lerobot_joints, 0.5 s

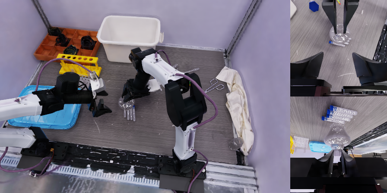R joints 33 106 86 -69 -20 98, 244 -28 131, -17 30 -94, -90 -44 2, 21. L joints -41 64 30 4 21 12, 214 50 133, 38 -80 -46, -90 -43 0, 85. Camera -171 -168 828, 53 7 -85, 13 -99 0
{"right_j1.pos": 33.3, "right_j2.pos": 106.5, "right_j3.pos": 86.4, "right_j4.pos": -68.9, "right_j5.pos": -19.6, "right_j6.pos": 97.9, "right_grip.pos": 24, "left_j1.pos": -40.7, "left_j2.pos": 63.7, "left_j3.pos": 30.1, "left_j4.pos": 4.1, "left_j5.pos": 21.2, "left_j6.pos": 11.7, "left_grip.pos": 99}

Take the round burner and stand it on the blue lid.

{"right_j1.pos": 34.1, "right_j2.pos": 106.4, "right_j3.pos": 88.3, "right_j4.pos": -69.0, "right_j5.pos": -20.9, "right_j6.pos": 99.7, "right_grip.pos": 0, "left_j1.pos": -40.7, "left_j2.pos": 63.7, "left_j3.pos": 30.1, "left_j4.pos": 4.0, "left_j5.pos": 21.2, "left_j6.pos": 11.7, "left_grip.pos": 100}
